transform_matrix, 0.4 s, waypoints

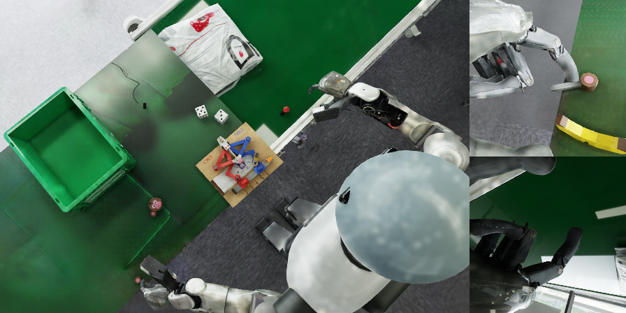R 348 -342 128, 17 18 -97, 98 -1 18, 54, tips 96 90 104, 39 160 136, 15 103 70, -4 109 76, -20 105 68. L 290 537 57, 49 -7 -87, -14 -99 0, 62, tips 99 -95 96, 42 -165 135, 15 -102 70, -3 -112 70, -17 -107 70. Camera 246 168 1236, 14 -12 -98, -68 -73 -1
right matrix: -0.021 0.985 0.174 0.348 0.984 -0.010 0.176 -0.342 0.175 0.175 -0.969 0.128; gripper: 0.054; thumb: 0.096 0.090 0.104; index: 0.039 0.160 0.136; middle: 0.015 0.103 0.070; ring: -0.004 0.109 0.076; little: -0.020 0.105 0.068
left matrix: 0.857 -0.144 0.494 0.290 -0.124 -0.990 -0.073 0.537 0.499 0.001 -0.866 0.057; gripper: 0.062; thumb: 0.099 -0.095 0.096; index: 0.042 -0.165 0.135; middle: 0.015 -0.102 0.070; ring: -0.003 -0.112 0.070; little: -0.017 -0.107 0.070

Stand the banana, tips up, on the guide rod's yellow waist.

right matrix: -0.029 0.984 0.174 0.348 0.983 -0.003 0.183 -0.342 0.181 0.177 -0.967 0.129; gripper: 0.059; thumb: 0.095 0.090 0.104; index: 0.039 0.159 0.136
left matrix: 0.857 -0.144 0.494 0.298 -0.124 -0.990 -0.073 0.540 0.499 0.001 -0.866 0.032; gripper: 0.023; thumb: 0.094 -0.107 0.096; index: 0.040 -0.141 0.133; middle: 0.015 -0.101 0.070
